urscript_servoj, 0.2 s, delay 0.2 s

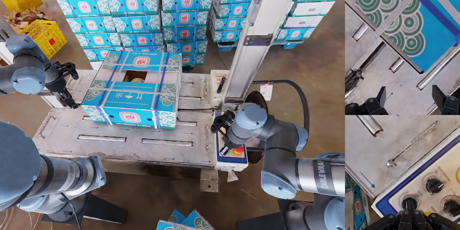R joints -18 -83 -138 -46 85 21, 257 -186 63, 10 1 -100, 77 -64 7, 0. L joints -61 -73 -125 -68 89 75, 384 530 184, 6 0 -100, -72 -69 -4, 78. Camera -78 1 789, 57 8 -82, 9 -100 -3
servoj([-0.3141, -1.4531, -2.4169, -0.8057, 1.4855, 0.3728]) # right
rq_move(255) # right
servoj([-1.0654, -1.2801, -2.1895, -1.1948, 1.5489, 1.3068]) # left
rq_move(28) # left

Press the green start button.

servoj([-0.3127, -1.4333, -2.4053, -0.8437, 1.4859, 0.3751]) # right
rq_move(254) # right
servoj([-1.0590, -1.2705, -2.1811, -1.2134, 1.5485, 1.3133]) # left
rq_move(0) # left
